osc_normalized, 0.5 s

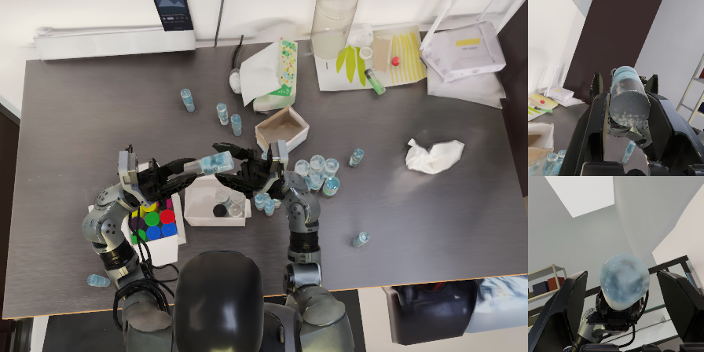R 300 27 304, 14 76 63, 94 10 -34, 60. L 289 78 293, 23 -91 36, -93 -10 35, 30. Camera 39 -44 1050, 30 -1 -96, -4 -100 0

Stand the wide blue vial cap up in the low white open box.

[0.019, -0.206, 0.004, -0.004, 0.001, 0.000, -0.46, -0.012, 0.089, -0.045, 0.315, -0.020, -0.070, 0.56]
